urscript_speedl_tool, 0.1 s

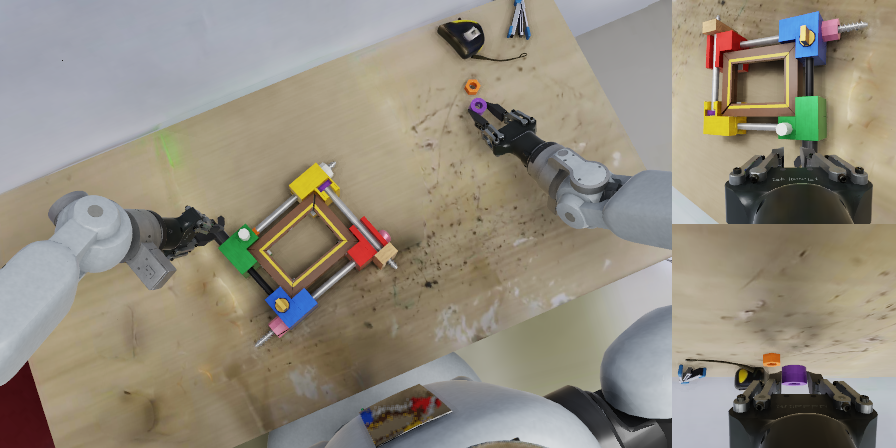R 269 1196 488, -47 51 72, -85 -4 -53, 30. L -203 1125 236, 40 90 20, -66 43 -62, 20. Camera 1239, 0 98 22, 100 0 0

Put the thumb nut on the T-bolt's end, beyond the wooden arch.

speedl(in_tool([-0.012, 0.027, -0.039, 0.01, 0.04, 0.35]), a=5) # right
rq_move(255) # right
speedl(in_tool([0.032, -0.114, 0.022, -0.16, 0.06, 0.03]), a=5) # left
rq_move(209) # left
